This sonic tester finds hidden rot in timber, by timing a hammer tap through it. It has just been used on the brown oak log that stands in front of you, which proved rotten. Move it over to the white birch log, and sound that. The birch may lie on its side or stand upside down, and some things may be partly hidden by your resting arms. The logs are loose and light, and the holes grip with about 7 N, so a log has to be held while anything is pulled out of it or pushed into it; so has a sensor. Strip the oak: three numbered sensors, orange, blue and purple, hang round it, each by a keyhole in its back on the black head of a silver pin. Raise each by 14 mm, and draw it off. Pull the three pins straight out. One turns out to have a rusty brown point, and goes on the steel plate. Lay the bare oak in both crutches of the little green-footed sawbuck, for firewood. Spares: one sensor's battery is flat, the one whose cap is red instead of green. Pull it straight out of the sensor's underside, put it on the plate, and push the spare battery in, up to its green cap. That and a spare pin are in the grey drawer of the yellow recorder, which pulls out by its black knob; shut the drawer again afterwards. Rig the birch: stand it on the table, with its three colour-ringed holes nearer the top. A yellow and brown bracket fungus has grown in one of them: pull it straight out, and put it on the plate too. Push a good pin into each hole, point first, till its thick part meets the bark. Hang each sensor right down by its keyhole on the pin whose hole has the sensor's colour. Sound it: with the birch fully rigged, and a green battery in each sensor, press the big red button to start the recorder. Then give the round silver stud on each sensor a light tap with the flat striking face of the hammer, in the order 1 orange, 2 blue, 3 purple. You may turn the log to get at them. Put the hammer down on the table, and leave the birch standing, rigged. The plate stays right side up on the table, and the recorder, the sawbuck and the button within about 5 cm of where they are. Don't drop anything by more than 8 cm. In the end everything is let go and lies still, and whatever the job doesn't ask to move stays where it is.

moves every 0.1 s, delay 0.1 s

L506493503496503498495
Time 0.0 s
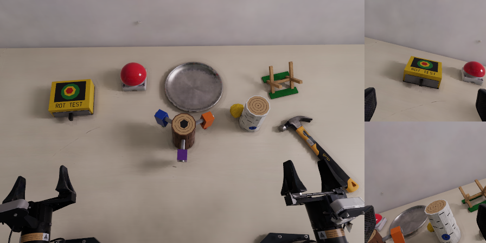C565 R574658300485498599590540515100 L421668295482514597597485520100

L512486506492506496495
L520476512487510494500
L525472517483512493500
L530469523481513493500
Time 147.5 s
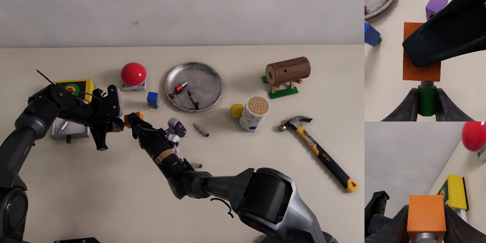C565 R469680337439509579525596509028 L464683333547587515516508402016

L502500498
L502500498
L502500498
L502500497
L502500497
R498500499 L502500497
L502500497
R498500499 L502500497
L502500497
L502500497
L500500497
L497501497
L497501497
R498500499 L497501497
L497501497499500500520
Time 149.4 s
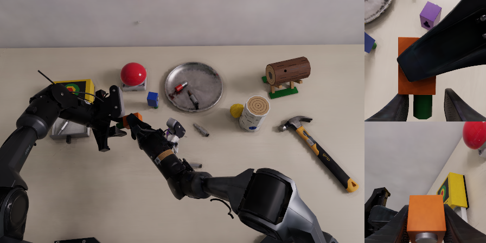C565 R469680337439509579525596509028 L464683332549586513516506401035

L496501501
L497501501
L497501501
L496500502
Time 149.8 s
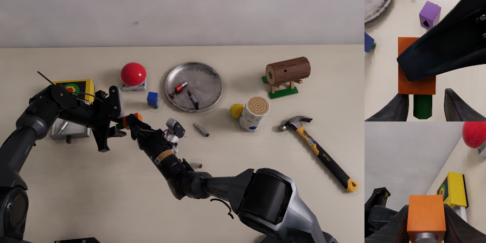C565 R469680337438509578526596509028 L464683332549586513516505401035

L487503501
L477505499
R506499496 L466509499500498502488
R513499495 L457511499499496503488
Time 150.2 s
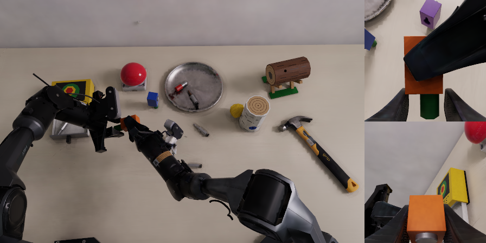C565 R467680334436509576526596510028 L460684332550585514516507401029

R522499486500502499490 L455512503496490504493
R528496478502501498490 L452511512496484506500
R523496475505498493490 L449511521496478509500
R518496481508496490490 L452512521494477509500
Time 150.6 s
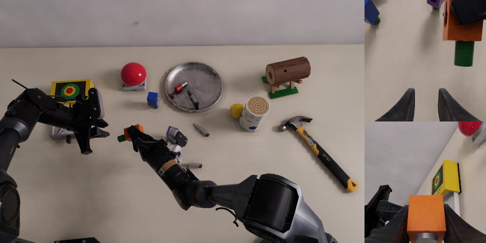C565 R471682326434513574531595511028 L448686333547587515528502404022

R513498484511494486490 L453512520493476509500
R511499484512492484490 L452511518493475508500
R511501484512492483490 L451511517494475508500
R511503483512491483490 L450511517494475508500
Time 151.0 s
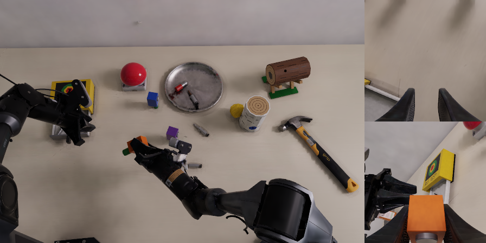C565 R473683319428517568544586526028 L436688338538591519551497414022

R511506482512490483490 L450510516495475508500
R512507482512490483490 L449509515495474508500
R512507482512490483490 L448509513496474508500
R513507482512490483490 L448508512496474508500
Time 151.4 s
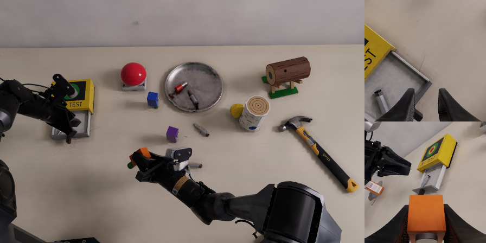C565 R475687311423523559554572544028 L423690342527594522572496431022

R514508482512490484490 L449509511497476507500
R515509481512489484490 L451510511498477507500
R516509481512489485490 L463517510499483506500
R516509481513488485490 L473522509499489505500
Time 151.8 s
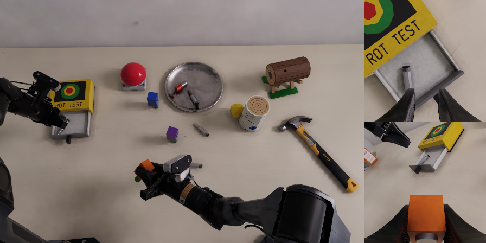C565 R477690303419530551558557559028 L413692344518595524585497448022

R517509481513488485490 L482525508500494505500
R518509481513488486490 L486525506500496504500
R519509480513488486490 L488519503499498504500
R519510480513488486490 L490514501499498503500
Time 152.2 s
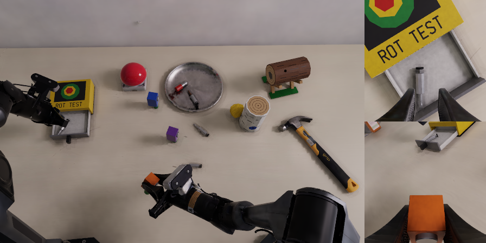C565 R481694295417537541554537575028 L409698347515596525589498453022

R520510480513487487490 L490509500499499503500
R521510481513487487490 L490507499499499503500
R522510481513487488490 L490507499499499503500
R522511481513487488490 L491506499499499503500
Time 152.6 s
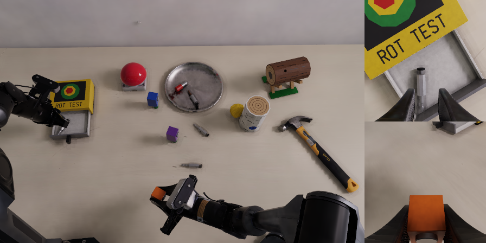C565 R487699285416546531541516590028 L409699347515596525589498454022

R521513484511488490490 L491506499499499503500
R519514487510490491490 L492505499
R514516494506494495490 L494503499
R510518500503498498490 L497502499
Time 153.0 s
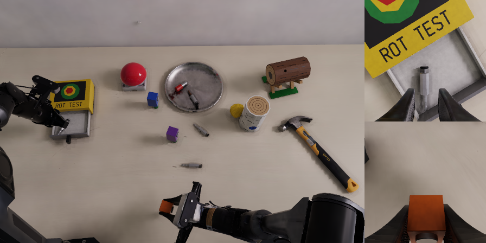C565 R492704279418552523528501596028 L408701347513596524589500454022

R506517503 L498501499
R505514505501503501490
R505509507501504501490
R506507508501504501490
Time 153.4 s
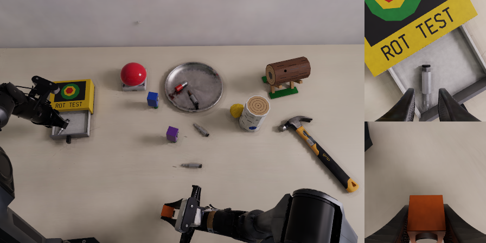C565 R492708278417552521525500597028 L407701347512596524589500454022

R508507508500504500490
R509507507500504499490
R510507507499504498523
R510507507499504497523
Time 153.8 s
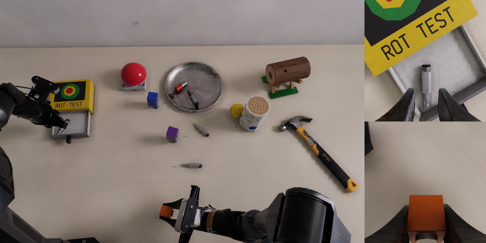C565 R491708278416549521525500597035 L407701347512596524589500454022

R510507506499504497515
R508504506499504498500
R509500504500503499500
R510496502
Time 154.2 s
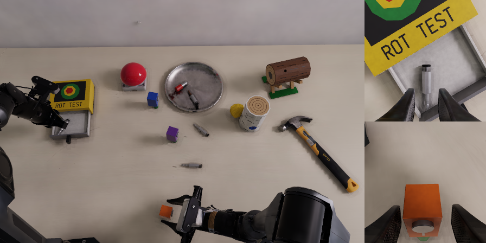C565 R494710278417551523527500596049 L407701347512596524589500454022

R519488497
R526479493
R532476499500502502540
R534477506500504502540
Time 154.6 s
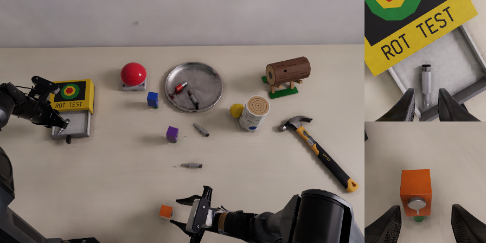C565 R503706278419552525530500596064 L407701347512596524589500454022

R530482518501507503531
R527486526501509504512
R525487531501511504500
R515488521501507504500
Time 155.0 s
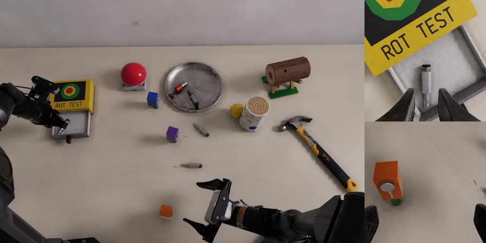C565 R512703285421552533538500592094 L407701347512596524589500454022

R515488520502507505500
R521488523502509505500
R526486528502511506500
R518487521502507506500
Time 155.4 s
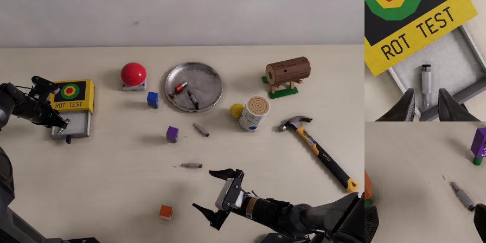C565 R521701295425549544551500586094 L407701347512596524589500454022

R518487520503507506500
R522486522503509505500
R527486526503511505500
R519488518503508505500
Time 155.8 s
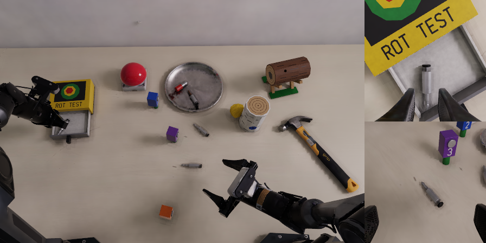C565 R529699303429546553561501580094 L407701347512596524589500454022

R517489520503507504500
R519488526503508504500
R523488533503509504500
R514489525503506504500
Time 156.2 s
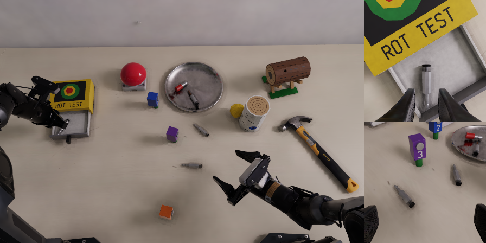C565 R537697311434544561569502572094 L407701347512596524589500454022

R516490524503505503500
R521491527503506503500
R527490531503508503500
R518491523503505502500
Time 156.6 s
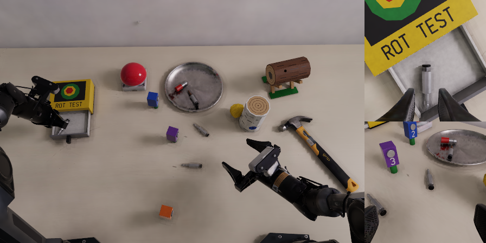C565 R545696320440542568575502566094 L407701347512596524589500454022

R521492521502505502500
R526493522502506502500
R533494525502508501500
R523494519502505501500
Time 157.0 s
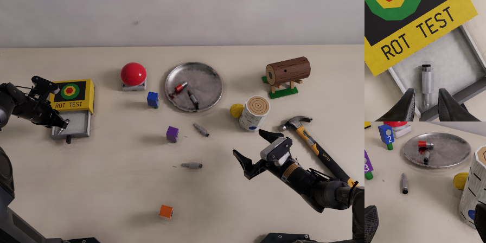C565 R552695326444541572580502560094 L407701347512596524589500454022

R525495517502505501500
R529496516502505500500
R531496516502506500500
R523495513502504500500
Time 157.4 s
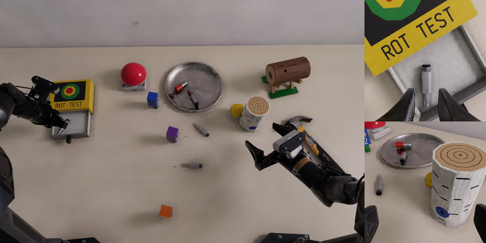C565 R562695332450541577584501554094 L407701347512596524589500454022

R515498515502503501500
R509500516501502501500
R506500516502502501500
R503500515
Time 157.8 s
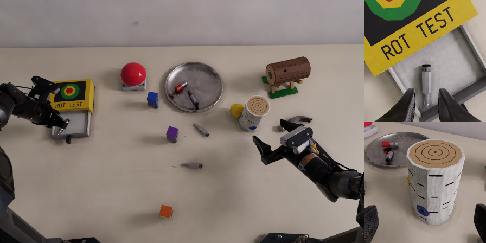C565 R568696336453541578586502551094 L407701347512596524589500454022

R499499514
R497498513
R495497512503500500500
R495497512503499500500
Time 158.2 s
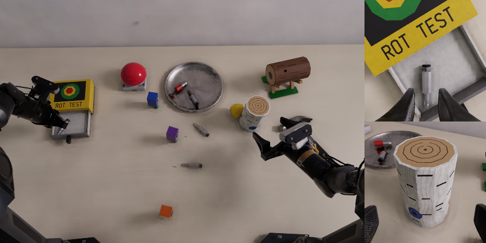C565 R568698339455542579587502549094 L407701347512596524589500454022

R496496510503499500500
R497496508
R496496507
R497495507
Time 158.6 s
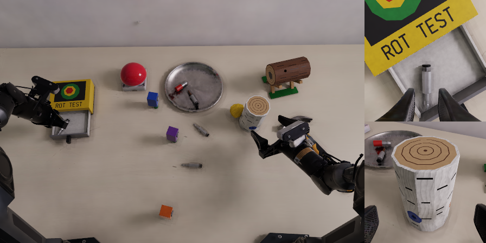C565 R567699340455542579587502549094 L407701347512596524589500454022

R498494506503500500500
R499494505
R498494505
R498494504
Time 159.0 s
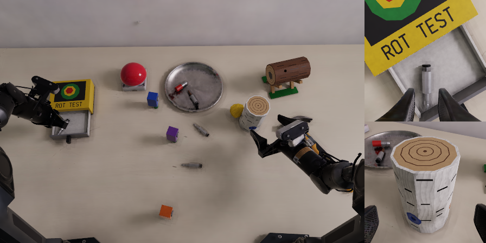C565 R567699341455542579587501549094 L407701347512596524589500454022

R498495504
R499495503
R499496503
R499497502
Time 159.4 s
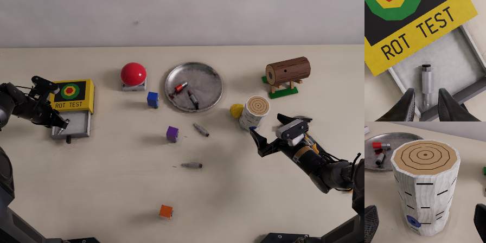C565 R566698341455540579587501549094 L407701347512596524589500454022

R500498501
hold
hold
L501507502
L501515503
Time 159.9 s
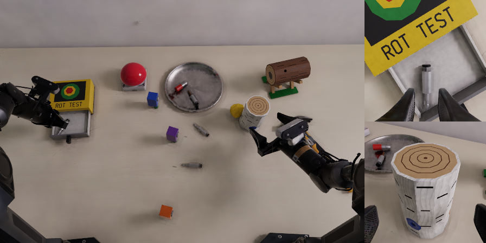C565 R566698342455540580587500549094 L407701347512596524589500454022

L503524505500499500500
L504529506
L505527507501498499500
L507524507
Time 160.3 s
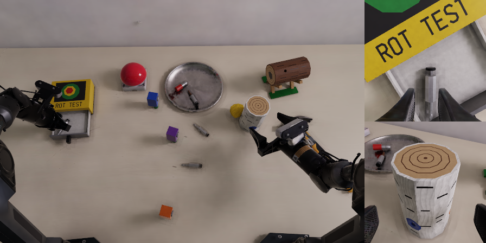C565 R566698342455540580587500549094 L407710347511597523590500456022

L506514505
L505507504
L505502503
L505501502
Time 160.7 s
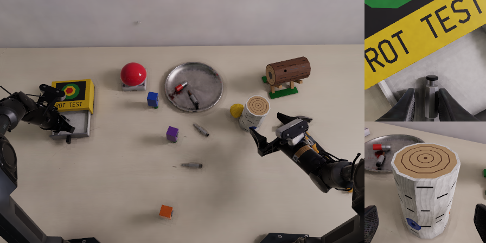C565 R566698342455540580587500549094 L407714348511596524590500457022

L505500502500501500484
L505500502500501500484
L504500502500501500493
L502500501500500500495
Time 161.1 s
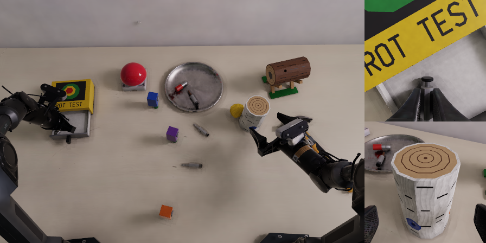C565 R566698342455540580587500549094 L408714348512596524590500457011

hold
hold
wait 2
L500496500
L500492500
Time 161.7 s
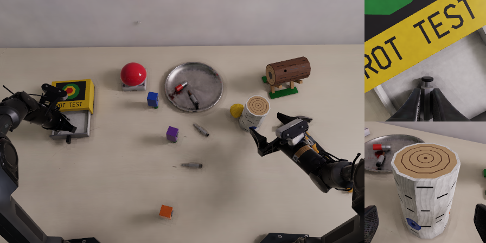C565 R566698342455540580587500549094 L408714349512596524590500457011

L508482498500503500490
L516471496500506500490
L532462490501511500490
L543458485501515501490
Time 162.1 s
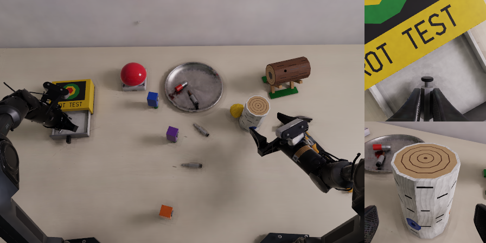C565 R566698342455540580587500549094 L413708348513596524588500453011

L544464480500515501490
L540471477499514501490
L535476476499513501490
L522483482499509501490
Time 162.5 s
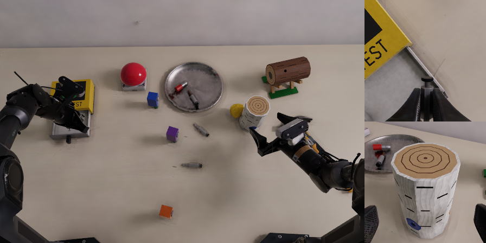C565 R566698342455540580587500549094 L427698344516596523580501441011

L522484481499510501490
L525482478499511501490
L530480475499513501490
L535484477499516501490
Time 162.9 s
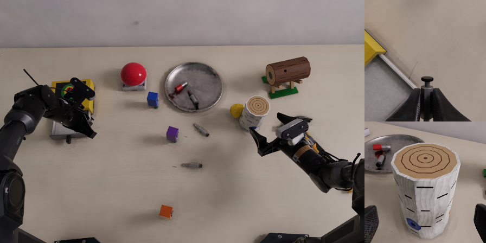C565 R566698342455540580587500549094 L437692339519596521573501431011

L538489481499517501490
L534493485500516501490
L534495487500516501490
L536496488500517501490
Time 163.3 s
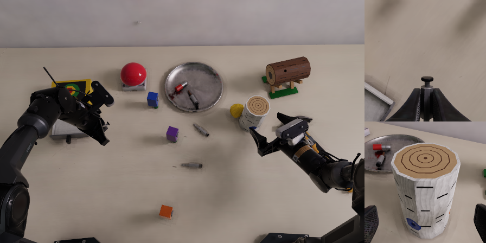C565 R566698342455540580587500549094 L450690335522596517559501420011

L535497488500516501490
L537496488500517500490
L538497487500517500490
L536498488500516500490
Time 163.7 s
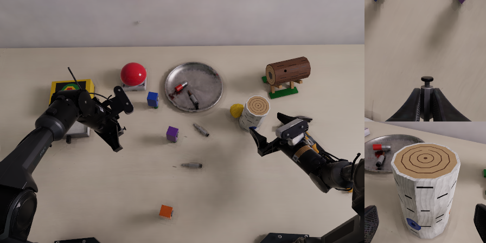C565 R566698342455540580587500549094 L461690332524596514545502411011

L537499485499516500490
L538499483499517500490
L536499483499516500490
L535499481499517500490
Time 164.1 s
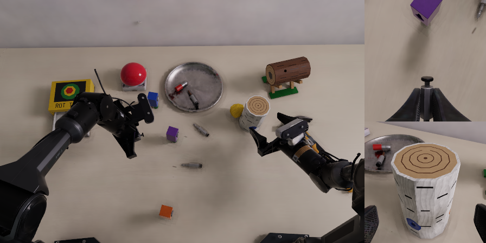C565 R566698342455540580587500549094 L474690328526596509528502404011

L536499479499517500490
L534499479499516500490
L534499477499516500490
L533499475499517500490
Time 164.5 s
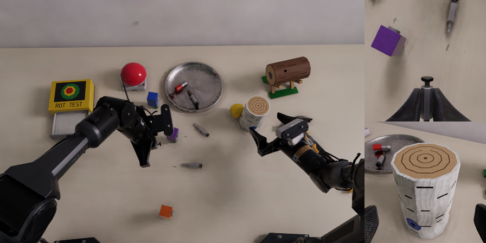C565 R566698342455540580587500549094 L487691322527596504510501401011

L531499476499516499490
L532506486499514499490
L534513496500511499490
L525511500500507500490
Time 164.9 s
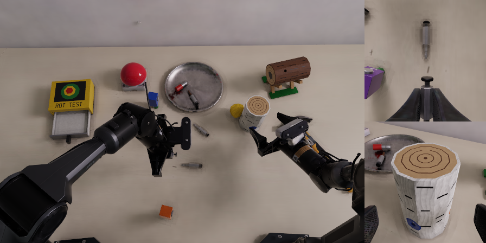C565 R566698342455540580587500549094 L498693315527596499493501400011

L520515509500504500490
L520519519
L521524526
L515516519
